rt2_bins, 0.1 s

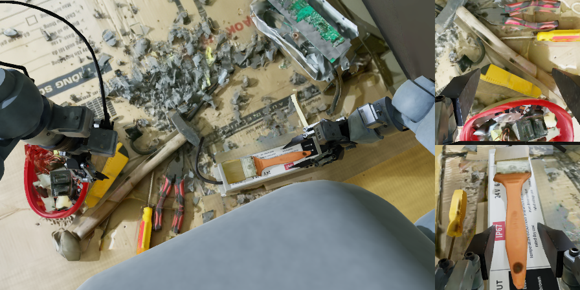R 277 -268 37, 15 77 -62, 98 -18 0, 44. L 393 82 193, -16 -26 -95, -85 53 0, 70. Camera 82 1 1189, 24 -11 -96, -43 -90 0

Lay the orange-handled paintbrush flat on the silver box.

0 129 127 137 128 128 127 142 128 128 128 128 128 128 79
